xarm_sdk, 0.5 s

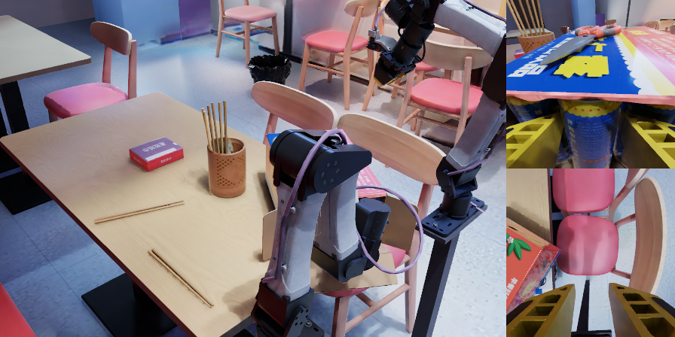R 274 -356 263, 44 -2 -90, -2 -100 1, 30. L 137 20 98, 88 -46 -13, -47 -88 -2, 49. Camera -406 728 729, 64 -58 -51, -67 -74 0
right.set_servo_cartesian([273.8, -355.5, 263.3, 179.4, -25.9, -0.8])
right.set_gripper_position(273)
left.set_servo_cartesian([137.3, 19.6, 98.4, -170.5, -82.4, -37.4])
left.set_gripper_position(444)

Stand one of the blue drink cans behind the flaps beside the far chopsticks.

right.set_servo_cartesian([273.7, -355.6, 263.0, 179.4, -25.9, -0.7])
right.set_gripper_position(267)
left.set_servo_cartesian([94.4, 49.7, 106.9, -172.1, -83.2, -39.6])
left.set_gripper_position(50)
